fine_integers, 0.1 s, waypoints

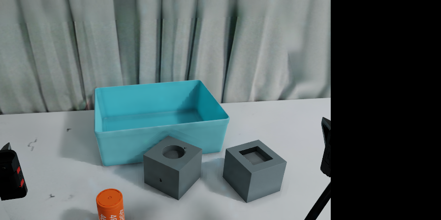R 244 -252 261, 100 -1 -5, 1 100 -4, 97. L 246 267 235, 99 6 -10, -6 100 -6, 96. Camera -83 39 470, 88 -7 -48, -8 -100 0
24396,-25186,26135,-211,16165,-352,9660,24560,26677,23462,-955,16729,9,9607

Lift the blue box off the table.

27172,-24611,25207,-211,16165,-352,9660,26507,25683,23243,-741,17793,-115,9607
